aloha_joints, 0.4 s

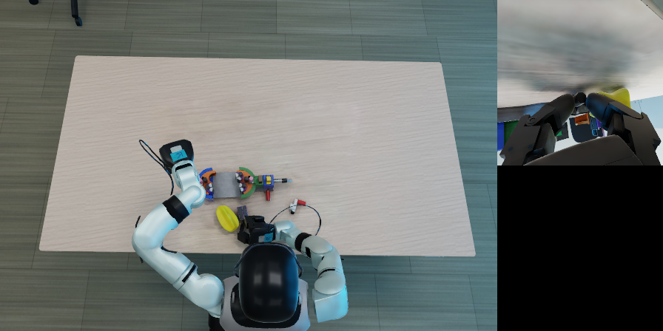R joints -47 -15 91 50 -91 23 -69, 217 58 15, 56 55 -62, -60 78 15, 13, tips -10 73 124, -9 93 122, -47 42 56. L joints -107 73 -91 -10 -10 70 -20, 352 236 257, 0 1 -100, 98 19 0, 0, tips 8 77 122, 7 83 125, 46 40 54. Camera 59 57 1200, 30 0 -95, 3 -100 1
[-1.874, 1.280, -1.583, -0.180, -0.179, 1.225, -0.341, 0.00, 0.008, 0.077, 0.122, 0.007, 0.083, 0.125, 0.046, 0.040, 0.054, -0.822, -0.255, 1.587, 0.871, -1.592, 0.405, -1.199, 0.14, -0.010, 0.073, 0.124, -0.009, 0.093, 0.122, -0.047, 0.042, 0.056]

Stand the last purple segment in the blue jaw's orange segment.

[-1.874, 1.280, -1.583, -0.180, -0.179, 1.225, -0.341, 0.00, 0.008, 0.077, 0.122, 0.008, 0.084, 0.125, 0.046, 0.040, 0.054, -0.850, -0.367, 1.590, 0.684, -1.598, 0.399, -1.125, 0.00, -0.010, 0.073, 0.124, -0.009, 0.093, 0.122, -0.047, 0.042, 0.056]
